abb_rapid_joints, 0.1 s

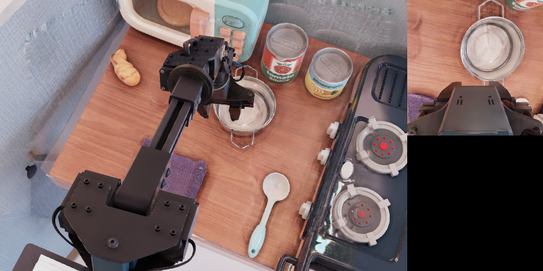R joints 7 21 5 -7 60 -3, 362 25 83, 5 -11 -99, 22 -97 12, 33. Camera 63 -71 767, 34 14 -93, 38 -92 0
MoveAbsJ [7.1,20.5,5.2,-7.2,60.4,-3.3], vmax, fine, tool0;
g_MoveTo 32.6;

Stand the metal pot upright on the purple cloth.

MoveAbsJ [8.4,25.0,1.3,-7.8,60.3,-4.2], vmax, fine, tool0;
g_MoveTo 31.5;
